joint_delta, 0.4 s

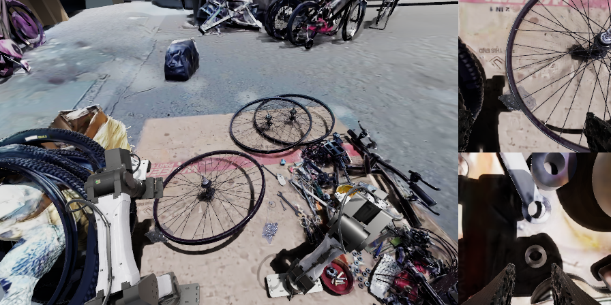R joints -59 108 70 -43 -13 -69, 221 -526 40, 26 -1 -97, 17 -98 6, 33. L joints 12 76 99 -84 6 10, 274 275 325, 48 0 -87, 2 -100 1, 94. Camera -119 8 894, 69 -5 -72, -9 -100 -2

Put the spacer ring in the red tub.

R500537514501500500499
